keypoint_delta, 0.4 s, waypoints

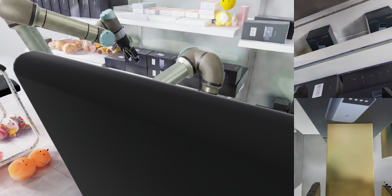R 334 699 1301, 54 23 81, -83 0 56, 74. L -81 427 1376, 41 87 29, -58 0 81, 87. Camera 1012, 0 45 89, 100 0 0

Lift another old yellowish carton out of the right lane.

R427507478507520489488519502 L500500500497500504503500496
